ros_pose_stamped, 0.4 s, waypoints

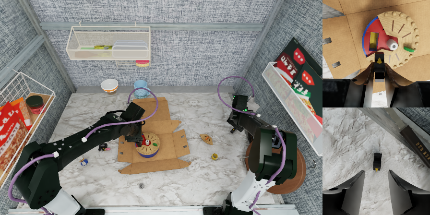R 415 -456 83, 43 -56 -71, -79 -61 0, 40. L 308 78 122, 45 -17 -88, -5 -99 16, 16. Camera -76 -17 806, 65 -2 -76, -2 -100 1
right_pose: {position: {x: 0.4151, y: -0.4561, z: 0.0833}, orientation: {x: 0.831, y: -0.406, z: 0.341, w: 0.170}}
right_gripper: {position: 0.0402}
left_pose: {position: {x: 0.3085, y: 0.0778, z: 0.1223}, orientation: {x: 0.969, y: -0.006, z: 0.231, w: 0.086}}
left_gripper: {position: 0.0163}

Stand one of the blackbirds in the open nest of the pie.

right_pose: {position: {x: 0.4151, y: -0.4561, z: 0.0833}, orientation: {x: 0.831, y: -0.405, z: 0.341, w: 0.170}}
right_gripper: {position: 0.0400}
left_pose: {position: {x: 0.3349, y: 0.0790, z: 0.1205}, orientation: {x: 0.957, y: -0.041, z: 0.247, w: 0.146}}
left_gripper: {position: 0.0000}
